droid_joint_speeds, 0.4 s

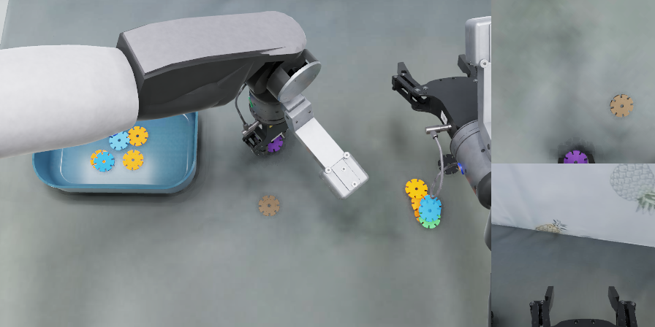R joints -8 11 2 -126 10 61 5, 469 -208 176, 82 14 -56, 16 -99 -1, 70. L joints -86 7 120 -72 -15 14 -60, 417 -7 27, -1 0 -100, -67 74 0, 30. Camera 147 -3 864, 27 4 -96, 4 -100 -3

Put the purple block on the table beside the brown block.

[0.00, 0.00, 0.00, 0.00, 0.00, 0.00, 0.00, 0.00, 0.01, 0.00, 0.00, 0.01, 0.01, -0.01, 0.01, 0.64]
